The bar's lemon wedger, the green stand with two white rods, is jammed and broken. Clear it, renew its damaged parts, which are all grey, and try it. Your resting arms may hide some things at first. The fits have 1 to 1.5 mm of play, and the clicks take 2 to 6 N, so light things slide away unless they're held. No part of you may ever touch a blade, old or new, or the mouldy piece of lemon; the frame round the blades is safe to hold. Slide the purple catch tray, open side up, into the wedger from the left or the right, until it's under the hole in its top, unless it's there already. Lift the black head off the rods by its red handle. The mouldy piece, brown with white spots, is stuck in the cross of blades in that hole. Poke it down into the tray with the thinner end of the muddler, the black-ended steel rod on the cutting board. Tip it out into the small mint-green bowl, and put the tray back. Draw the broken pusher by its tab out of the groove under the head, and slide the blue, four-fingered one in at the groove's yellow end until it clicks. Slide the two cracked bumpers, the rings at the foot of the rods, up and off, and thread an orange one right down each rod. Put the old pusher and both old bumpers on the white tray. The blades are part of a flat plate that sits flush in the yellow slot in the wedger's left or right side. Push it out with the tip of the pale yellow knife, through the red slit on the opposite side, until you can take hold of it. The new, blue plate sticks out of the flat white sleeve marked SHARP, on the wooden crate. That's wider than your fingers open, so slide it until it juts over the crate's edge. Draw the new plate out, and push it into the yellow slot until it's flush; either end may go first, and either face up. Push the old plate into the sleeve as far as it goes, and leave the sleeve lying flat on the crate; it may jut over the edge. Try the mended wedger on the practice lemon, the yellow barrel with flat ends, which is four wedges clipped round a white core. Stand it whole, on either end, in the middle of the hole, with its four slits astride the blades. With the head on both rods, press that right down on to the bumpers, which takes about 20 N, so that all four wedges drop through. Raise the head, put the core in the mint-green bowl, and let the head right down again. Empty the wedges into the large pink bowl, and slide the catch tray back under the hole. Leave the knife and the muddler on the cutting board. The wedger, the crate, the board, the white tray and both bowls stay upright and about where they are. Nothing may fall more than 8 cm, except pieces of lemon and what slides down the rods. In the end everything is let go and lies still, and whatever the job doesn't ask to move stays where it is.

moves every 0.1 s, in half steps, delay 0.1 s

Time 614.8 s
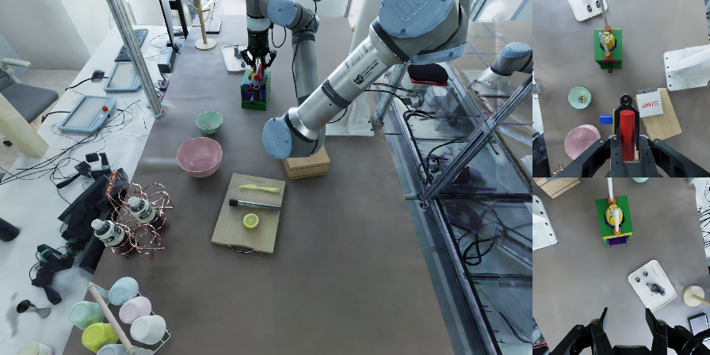C553 R500663641498599510404495529071 L490658498500600500599500485027

R501470518482474496500 L443418707
R500484511490486498500 L447422709
R501492507496492499500 L460434710
R500496506 L473444709
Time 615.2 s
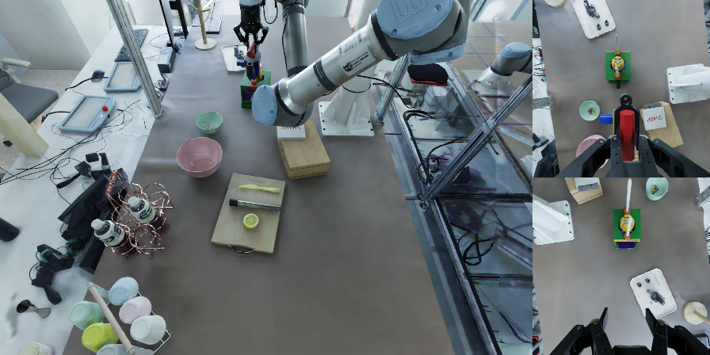C553 R501658644500600501401500516071 L483649523501600500599499486027

R500498503 L491462708
L507474707
L517484697
L524492687
